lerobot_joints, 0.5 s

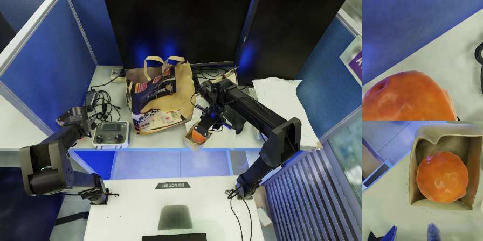R joints 30 89 78 -76 1 -110, 251 -167 142, 3 1 -100, 66 75 2, 26. L joints 14 74 34 -16 -25 -32, 274 439 60, 38 52 -77, 80 -59 -1, 70. Camera -193 -13 838, 56 -3 -83, -3 -100 2
{"right_j1.pos": 29.6, "right_j2.pos": 88.6, "right_j3.pos": 78.5, "right_j4.pos": -76.2, "right_j5.pos": 0.8, "right_j6.pos": -110.2, "right_grip.pos": 30, "left_j1.pos": 13.6, "left_j2.pos": 74.0, "left_j3.pos": 34.0, "left_j4.pos": -15.8, "left_j5.pos": -24.7, "left_j6.pos": -32.5, "left_grip.pos": 80}

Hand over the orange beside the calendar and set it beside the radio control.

{"right_j1.pos": 29.5, "right_j2.pos": 89.0, "right_j3.pos": 72.7, "right_j4.pos": -72.5, "right_j5.pos": 2.1, "right_j6.pos": -109.6, "right_grip.pos": 30, "left_j1.pos": 13.9, "left_j2.pos": 79.4, "left_j3.pos": 30.0, "left_j4.pos": -5.1, "left_j5.pos": -25.8, "left_j6.pos": -31.7, "left_grip.pos": 96}
